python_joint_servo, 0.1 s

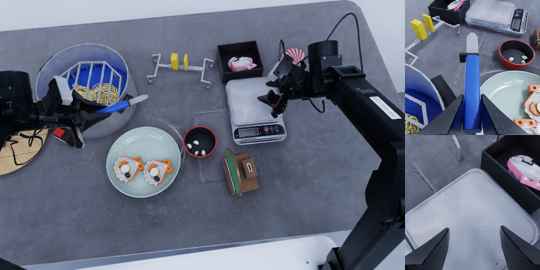R joints -1 111 82 -32 -33 -44, 462 -220 93, 41 53 -74, 79 -62 -1, 50. L joints 3 102 80 -44 56 63, 409 192 159, 28 -80 -53, -94 -33 0, 15. Camera 60 -22 763, 40 -2 -92, -10 -100 -2
right.servo_j([-0.026, 1.937, 1.428, -0.567, -0.567, -0.767])
right.gripper.move(0.050)
left.servo_j([0.057, 1.780, 1.404, -0.764, 0.971, 1.099])
left.gripper.move(0.015)

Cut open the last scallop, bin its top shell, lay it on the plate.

right.servo_j([-0.124, 1.997, 1.428, -0.386, -0.520, -0.612])
right.gripper.move(0.051)
left.gripper.move(0.000)
